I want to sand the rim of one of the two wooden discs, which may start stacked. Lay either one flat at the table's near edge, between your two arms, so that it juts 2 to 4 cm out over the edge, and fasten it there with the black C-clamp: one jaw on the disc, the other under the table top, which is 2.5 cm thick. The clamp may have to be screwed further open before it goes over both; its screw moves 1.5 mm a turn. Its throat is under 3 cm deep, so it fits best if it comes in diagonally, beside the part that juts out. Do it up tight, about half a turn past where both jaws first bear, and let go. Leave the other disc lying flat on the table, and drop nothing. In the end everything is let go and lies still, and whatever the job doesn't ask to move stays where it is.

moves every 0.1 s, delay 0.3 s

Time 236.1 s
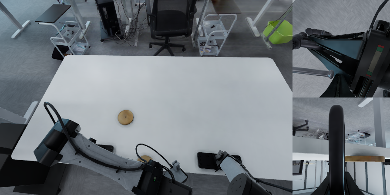C559 R510675243468558575409502459013 L508660236521594475560467427000

R497497500 L500504499
R497497500 L500504499
R497498500 L500504498
R497498500 L500504498
R498498500 L499504498
R498498500 L499504498
R498498500 L499504498
R499499501 L499504498
L498503498
L498502498
L498502498
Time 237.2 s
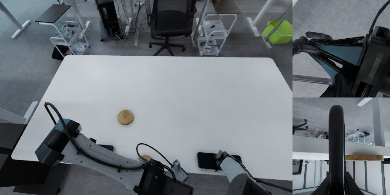C559 R510675243467558575409502458013 L509660236521595475561467428000

L496487499
L495475500
L495466500
R505504499497501497490 L497473501
R506505498497501497490 L491481506
R506505498497502497490 L484485511
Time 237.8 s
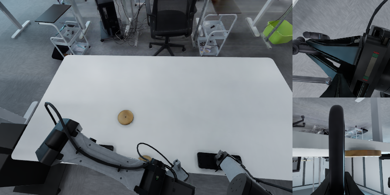C559 R508673244464555576410500457013 L509657236519595475562469428000

R506505498497501497490 L480485513
R504504498498501498490 L477489514
R503502499 L479494514
R502501500 L480497514
L481497513
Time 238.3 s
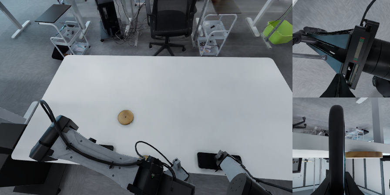C559 R509674244466556575409501458013 L507651236521594473560466428000

L481497513
L481496512
L482497511
R500499501508500503490 L485497510
R500498501515500507490 L487499509
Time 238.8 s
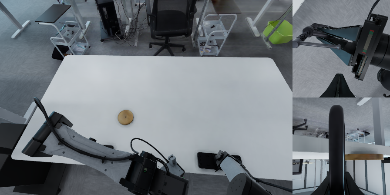C559 R509674244467557575409501459013 L504650239521594473560466428000

R498500500521499511490 L488499508
R494503497522499515490 L488499508
R492503496514499514490 L488499507
R491503494505499513490 L488499507
R493502495501498509490 L492498506
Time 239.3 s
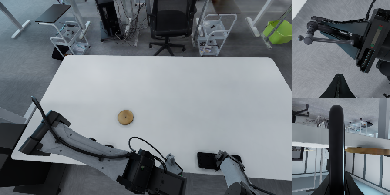C559 R511673245467543584409509459013 L503649240521594473560466428000

R495502496501498505490 L496499504
R497503497502498503490 L498501502
R498504497502498502490 L498502501
R498504498
R499503499
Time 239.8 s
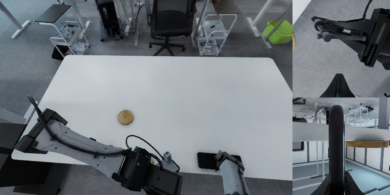C559 R510673245463534586409502460013 L500649241520594473560467428000

hold
hold
hold
hold
hold
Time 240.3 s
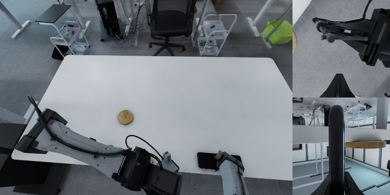C559 R509673244461532586409501458013 L500649242520594473561467428000

L506508494
L513517489
L512529490
L506540494501499503500
L510532488502499504500
L521519479502499503500
L533508489
L540499502
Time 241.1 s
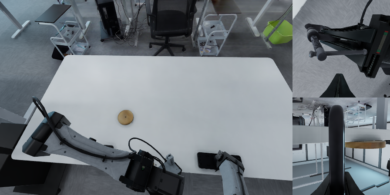C559 R509674244461532586409501458013 L503656240521594473560465428000

L531497507
L526499514
L522501516
L522501517
L518502513
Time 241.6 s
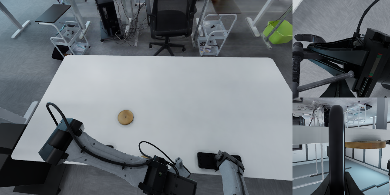C559 R509674244461532586409501458013 L511659238519595474561468428000

L512503511
L508503509
L506503510
L505503510
L503503510
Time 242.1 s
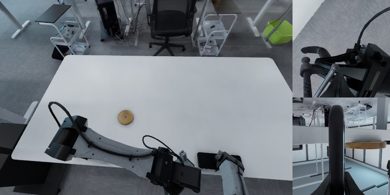C559 R509674244461532586409501458013 L516659244520594474561467428000

L502503509
L500503509
L500503507
L499503504
L499502502
